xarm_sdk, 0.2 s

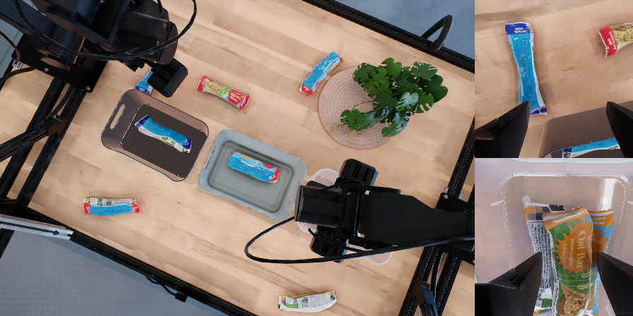R -74 -186 54, 1 -5 -100, 100 0 1, 40. L 31 264 114, 11 -11 -99, -24 -97 8, 58. Camera -120 17 697, 9 4 -99, 41 -91 0
right.set_servo_cartesian([-73.7, -186.4, 54.3, 179.6, 2.6, 90.3])
right.set_gripper_position(426)
left.set_servo_cartesian([31.1, 263.6, 114.1, 175.1, -7.5, -13.5])
left.set_gripper_position(620)

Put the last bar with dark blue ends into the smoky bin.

right.set_servo_cartesian([-73.9, -186.0, 79.7, 179.6, 2.8, 90.2])
right.set_gripper_position(429)
left.set_servo_cartesian([42.2, 274.2, 111.0, 177.5, -4.4, -11.2])
left.set_gripper_position(622)
